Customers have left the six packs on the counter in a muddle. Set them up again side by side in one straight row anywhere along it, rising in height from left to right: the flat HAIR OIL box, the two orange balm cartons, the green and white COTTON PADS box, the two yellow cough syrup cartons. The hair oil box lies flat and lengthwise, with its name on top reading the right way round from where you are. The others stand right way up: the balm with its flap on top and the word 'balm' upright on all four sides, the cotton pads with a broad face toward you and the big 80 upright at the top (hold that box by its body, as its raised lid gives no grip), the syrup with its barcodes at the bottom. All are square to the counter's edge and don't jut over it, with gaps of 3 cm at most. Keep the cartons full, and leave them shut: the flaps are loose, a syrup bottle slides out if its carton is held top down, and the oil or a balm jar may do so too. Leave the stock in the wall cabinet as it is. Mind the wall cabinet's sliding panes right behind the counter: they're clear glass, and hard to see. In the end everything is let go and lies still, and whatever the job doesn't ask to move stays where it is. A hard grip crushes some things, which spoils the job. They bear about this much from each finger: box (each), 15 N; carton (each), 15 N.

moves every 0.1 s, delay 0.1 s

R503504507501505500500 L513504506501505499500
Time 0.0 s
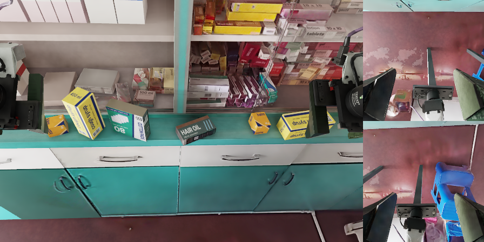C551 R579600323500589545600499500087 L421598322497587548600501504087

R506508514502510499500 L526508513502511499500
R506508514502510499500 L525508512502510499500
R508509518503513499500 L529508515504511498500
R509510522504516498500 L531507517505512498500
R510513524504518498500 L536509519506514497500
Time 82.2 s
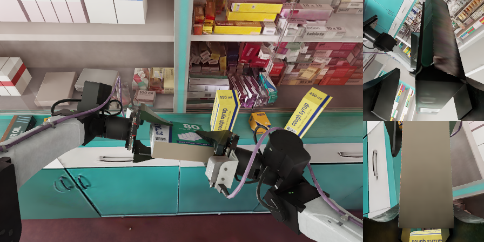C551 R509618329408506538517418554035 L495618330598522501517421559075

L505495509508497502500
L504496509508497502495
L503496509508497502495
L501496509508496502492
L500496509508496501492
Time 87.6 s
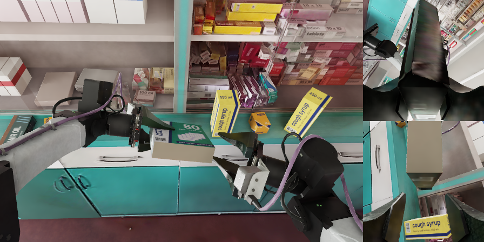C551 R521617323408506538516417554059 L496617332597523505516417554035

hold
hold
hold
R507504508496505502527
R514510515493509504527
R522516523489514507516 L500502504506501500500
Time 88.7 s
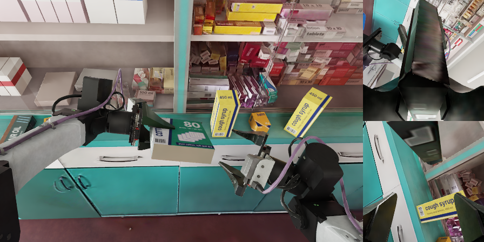C551 R532627331416507553534431564086 L497617333597522506517411541035

R524509528492517509500 L499515517520501501500
R526508530492518510500 L498514518524501501500
R522507526494516508500 L498513516520501501500
R524510527493517509500 L498514518522501501500
R527510529493518510500 L497513520524501501500
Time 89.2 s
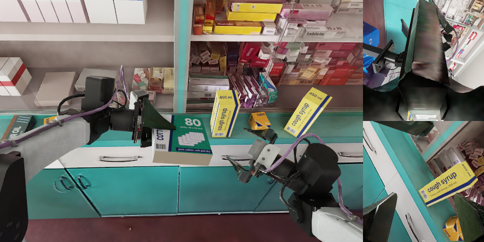C551 R540633338425508566551443565086 L497620336598520508518404521035

R524508526494516509500 L497511519521501501500
R526510527493518509500 L496512520522501501500
R527509528494519510500 L496513520524501501500
R525507526495517508500 L496512517521501500500
R528509529494518509500 L496513518522501500500
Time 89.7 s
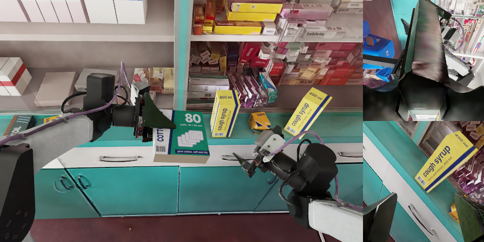C551 R550643345438513578568460561086 L497623342598517510518402494035

R529507531495519510500 L496513519524501501500
R526503530497517509500 L496512516521501500500
R528504533497518509500 L496512517523501501500
R530502536497519510500 L496512518525502501500
R527500533499517508500 L496511517521502500500
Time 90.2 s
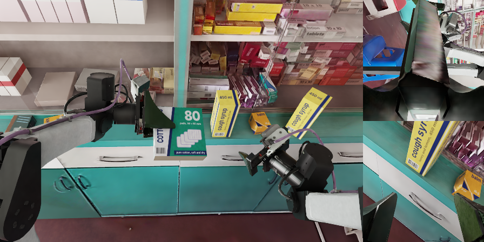C551 R557651351450518585581474553086 L497626346598515512518405473035

R528505533497518509500 L496512518522502500500
R530508534497519510500 L496512518524502500500
R527506532498517508500 L496511516522502500500
R529509533497519509500 L496511517523502501500
R530510534497519509500 L496511517525502501500
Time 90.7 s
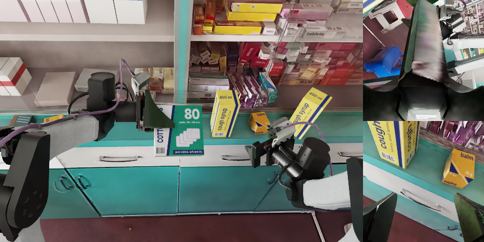C551 R566658358464524590591487540086 L496629350598512513517414452035

R528508533498518509500 L496510516522502501500
R529512532497518509500 L496512518524502501500
R527513532497518509500 L496513520527502501500
R521508528499514507500 L496515523530502501500
R515504519500511504500 L497516524532502501500
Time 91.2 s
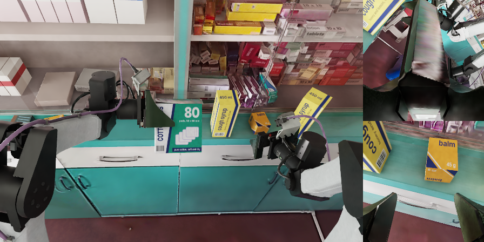C551 R574665367477528593597499524086 L497632355599509512515430431035

R510499512502507502500 L499516525533502501500
R508498511502506501500 L501515526534503501500
R507498510502505501500 L505514527534503501500
R507497510502505501500 L508514528534503501500
R505498509502504501500 L513517530534503501500
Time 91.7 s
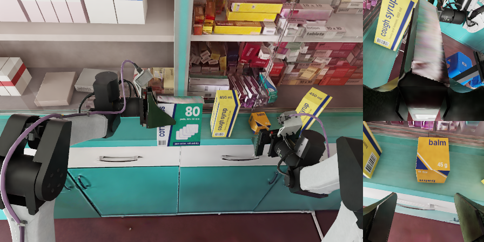C551 R576665369481528594598501520086 L498636363599505510511458410035

R503498506502502500500 L516519533534503501500
R502497504 L518521533530503501500
R500496503 L516521530526502500500
R500495502 L511519525521501500500
R500497501 L507520520516500500500
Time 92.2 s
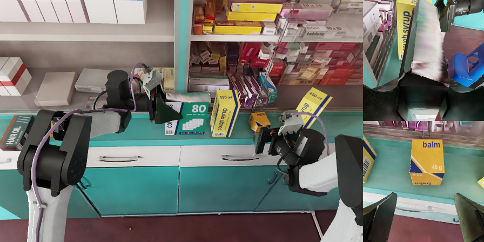C551 R577665370483527595598501518086 L504642374600502505505487401035

L505519516513499500500
L505518513510499500500
L505518511509499500500
L505516509507499499500
L504516506506498499500
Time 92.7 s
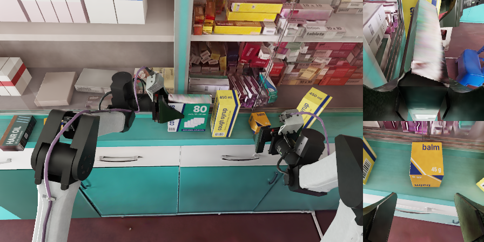C551 R577665370483527595598500518086 L505646378600501503503496400035

L503517505504498499500
L502517504503498500500
L502519504502498500500
L502517503
L502515504502497500500
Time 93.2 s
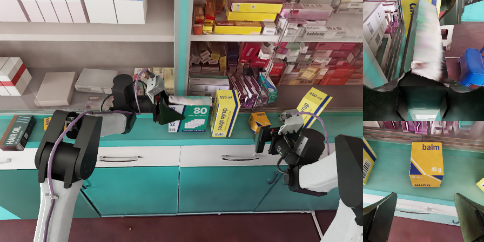C551 R577665370483527595598500518086 L505648378600501503503497400035

L502513504503497500500
L502513504503497500500
L502513504502497500500
L502513504502497500500
L502512504502497500500
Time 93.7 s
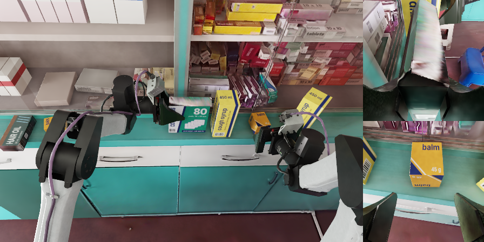C551 R577665370483527595598500518086 L505649378600500503503499400035

L501509503
L500505503
L499502502
L498503501
L499503500
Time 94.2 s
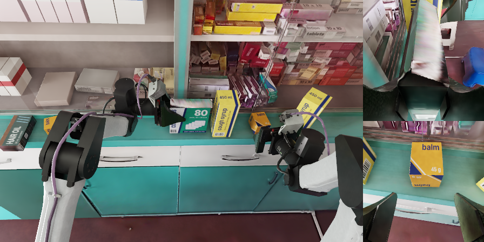C551 R577665370483527595598500518086 L506651379600500505505501400035

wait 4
L500502500
L500504500
L500506500
L500508500
L500506500
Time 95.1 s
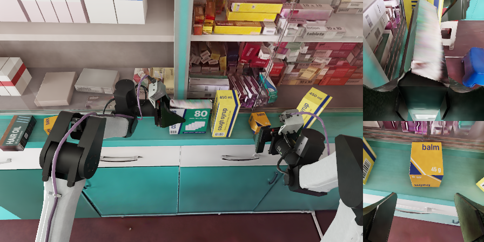C551 R577665370483527595598500518086 L506652379600500505505500400035

L500503500
L500502500499500500534
L500502500499500500534
L500502500499500500522
L500503500
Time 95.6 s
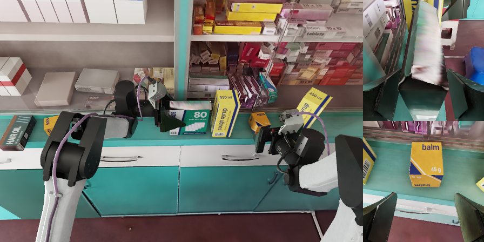C551 R577665370483527595598500518086 L506652379600500505505502400068

L500504500
L500504500
R499502507 L500494499499500500500
R498505514 L500483498501500500500
R497506519 L499468496504500500500
R495508521 L499454495507500499500
R496507514 L499453495507500499500
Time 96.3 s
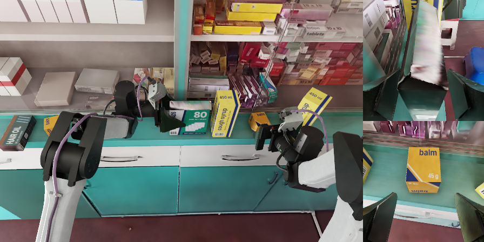C551 R578665375483525595598500517086 L506650378600500505505502400068

R494507513 L499442495510500499500
R492509512 L499438493511500498500
R491510513498499502500 L499437491511500498500
R491511513497499502500 L499435488510499498500
R491511513497500502500 L500434486509499498500
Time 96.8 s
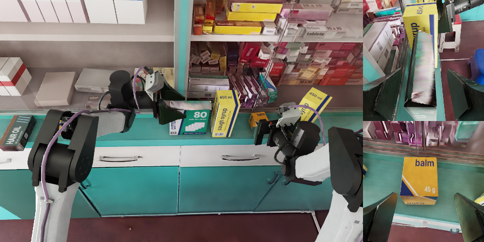C551 R578666380483524595598499518086 L505636377600498505505511401068

R491509510497500502500 L500445488506499499500
R491509507497500502500 L503449481499496499517
R492510505497500502500 L506454474491493499517
R493510504497500502500 L506463475490493499511
R493509503497500502495 L508461473487491498500
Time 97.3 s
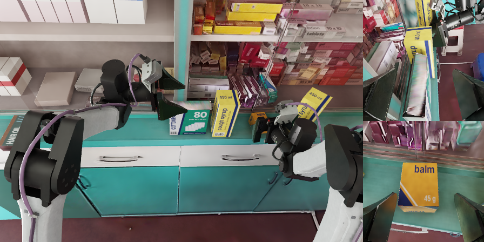C551 R578666382483524596598499518086 L506622370600497509509511401085

R493508502497500502495 L507464471482489498500
R493507502497500502493 L507468465477487498500
R493507502497500502493 L508466463476487497500
R493507502497500502493 L508469463476486497500
R494506501497500501493 L507473463475485497500
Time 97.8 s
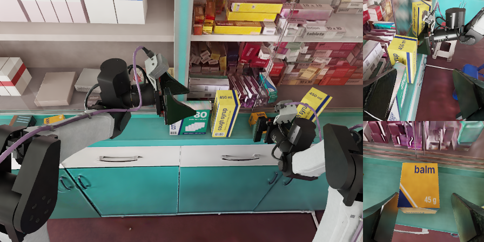C551 R576667383483525595598500518073 L510612356597500524523485404085

R496505500498500501493 L506478463474485497500
R499503500499500500493 L505480463474485497500
R500501500500500500493 L504481463474484497500
R501500500500500500493 L503482462474484497500
R500499500500500500493 L502484461474484497500
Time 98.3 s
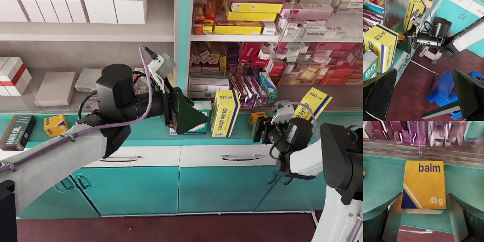C551 R576669383483527595598501518061 L514606342592509538537457418085

R500499500500500500493 L501485461474484497500
R500499500501500500493 L500487461474484497500
R500498501501500500493 L500488460474484497500
R500495501501500500493 L499489459474484496500
R500492501501500500493 L498490459474484496500
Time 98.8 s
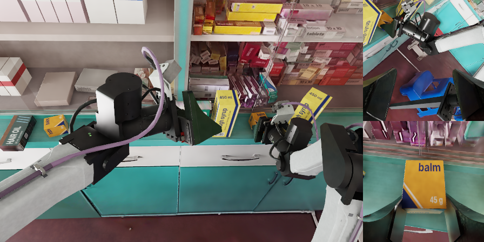C551 R576669383483527595598501518049 L517602328586519547547437438085

R501485501501500500493 L497491460474483496500
R500480500501500500495 L496493463475484497500
R500479500501500500495 L494492473481487497500
R500480500501500500506 L493490479484487497500
R500480501 L494486482487488497500
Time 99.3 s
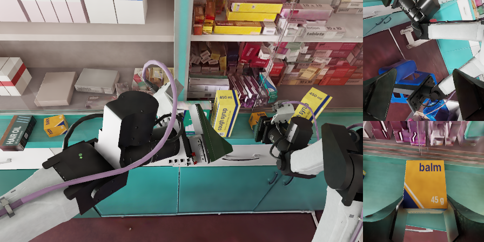C551 R576669383482529594598502518049 L518605314578537551556423470085

R501480502 L496481481490490496500
R501480501503500499500 L497477482493492495500
R501480501503500499500 L495477486494493495500
R501481502504500499500 L496477488495493495500
R501484503505500499500 L496478488496494495500
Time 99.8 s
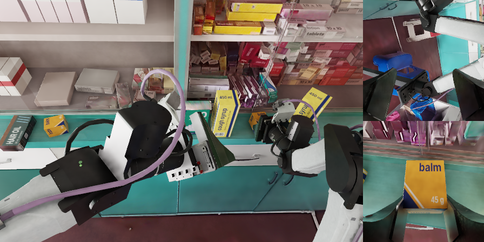C551 R576666382483529594598502518049 L519606310573544552559421484085

R500491502503500499500 L497478487497495495500
R500495501 L497478488497495495500
R500496501 L496476490499496495500
R500496501 L495474493501497495500
R500497501 L495475495502497495500
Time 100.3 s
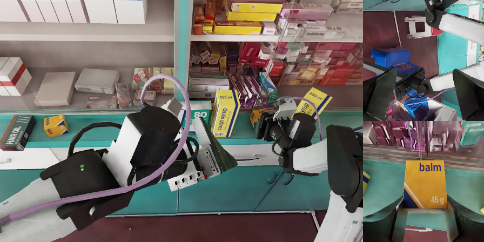C551 R576664383483528594598502517049 L520607307570549552561421492085

R500497501 L495475496503498495500
R500498501 L496474496503499494500
R500498501 L496474496504499494500
R500498501 L497476496504500495500
R500498501 L498485498502500497500
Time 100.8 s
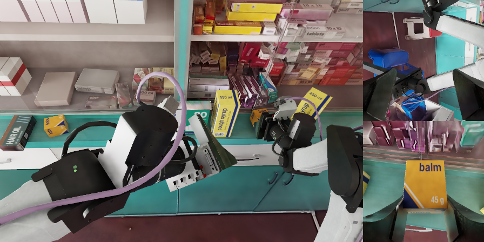C551 R576664383483528594598502517049 L519601306571544554557419491085

R500498501 L500495499
L500503500
L500505500
L501504500
L501503500
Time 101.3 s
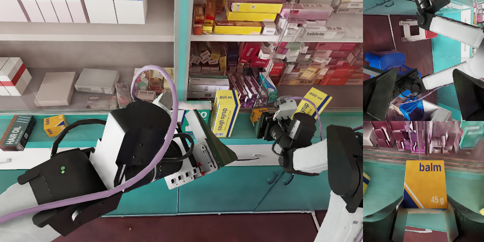C551 R576664383483527595598501518049 L518600306572544554557418491085

L501503500
L501503501
L501503500
L501503500
L501503500
L501502500
R499490493502499502500 L499507513
R499480486503498503500 L497512526500500500500
R499472474504497505500 L496515537
R499468468505496507500 L497514540503501498500
R497476470503495508500 L501509530504503497500
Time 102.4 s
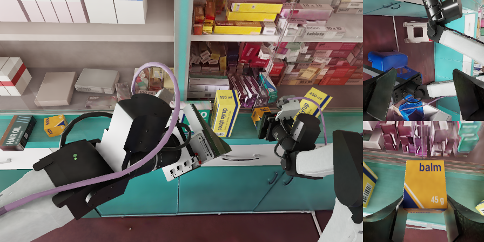C551 R575655377482522596598501519049 L517606316568548556559420496085

R496482467501495509500 L504507524505504497500
R493487464500494510500 L504507521505505497500
R491486458499493511500 L503510523504504498500
R493490470500494509500 L502508518504504499500
R489488471500493510500 L502505509503503499500
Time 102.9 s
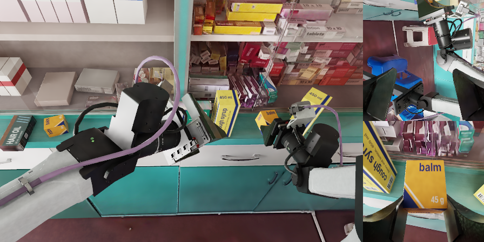C551 R574646365477516596597506523049 L517610325569546556558419495085

R484490468499492511500 L503499503504504498500
R480489461498492512500 L502497502504503498500
R485492472498493510500 L501499501503503499500
R481493475498493511500 L500500501503502499500
R476498474495493512500
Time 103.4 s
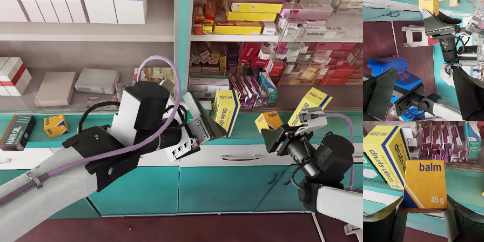C551 R568637354470507595595513529049 L518610326571544555557418492085

R469496468495492513500
R474495476496493510500
R471497478495492511500 L500498500
R470503477493492512500
R464503473492491513500
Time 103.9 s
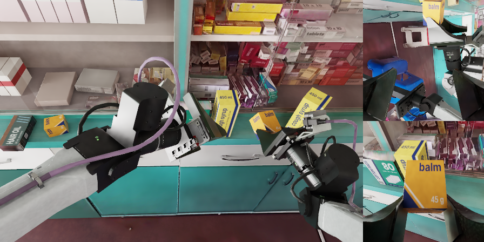C551 R557628346461498592590519539049 L518610326572543555556418490085

R473504479492493511500
R475503481492494511500
R475505481491495511500
R469504477490494512500
R479507484490497510500
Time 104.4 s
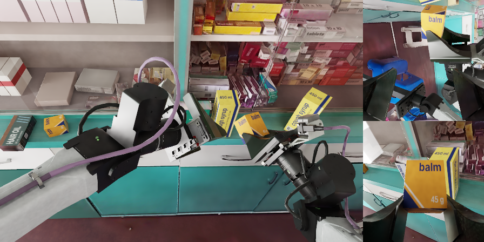C551 R543619338450488586582526551049 L518610326572543555556418490085

R482508486490498510500
R483513488488499509500
R479513487488497509500
R484512490489498507500
R489514494489500506500
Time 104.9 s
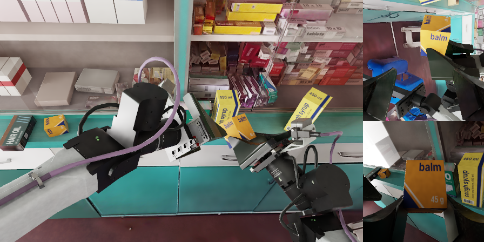C551 R535615332446483583576532556049 L518610326572543555556418490085

R491517495488500505500
R491518496488500504500
R493519497489500503500
R495519498489500503500
R495519498489500502500
